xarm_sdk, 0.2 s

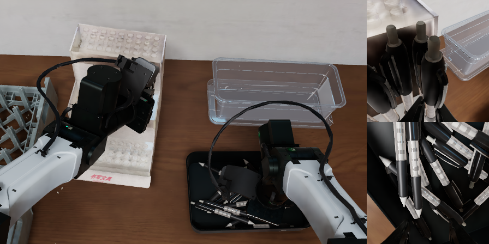R 311 -252 77, 12 -4 -99, 92 -37 12, 33. L 503 -18 201, 73 -53 -43, -58 -81 0, 9. Camera 2 -7 879, 53 -10 -84, -4 -100 9
right.set_servo_cartesian([310.6, -251.7, 77.4, 173.0, -0.4, 68.3])
right.set_gripper_position(293)
left.set_servo_cartesian([503.2, -18.4, 201.1, -179.9, -64.5, -35.8])
left.set_gripper_position(84)

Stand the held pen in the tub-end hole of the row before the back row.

right.set_servo_cartesian([314.1, -250.5, 76.5, 173.4, 0.9, 70.0])
right.set_gripper_position(304)
left.set_servo_cartesian([501.5, -18.9, 199.1, -181.3, -64.2, -35.0])
left.set_gripper_position(0)
